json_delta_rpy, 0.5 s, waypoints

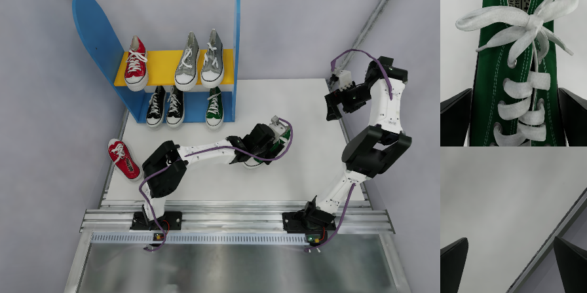R 398 -434 188, 39 23 -89, 50 -87 -1, 85. L 280 -145 106, 51 -59 -63, -77 -64 -2, 83. Camera -110 24 859, 47 3 -88, 0 -100 -3

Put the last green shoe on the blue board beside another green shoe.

{"right": {"position": {"x": 0.2, "y": -0.1, "z": 0.0}, "grip": 1.00}, "left": {"position": {"x": 45.2, "y": 205.5, "z": 63.0}, "rotation": {"roll": -9.2, "pitch": -4.9, "yaw": 39.7}, "grip": 0.49}}
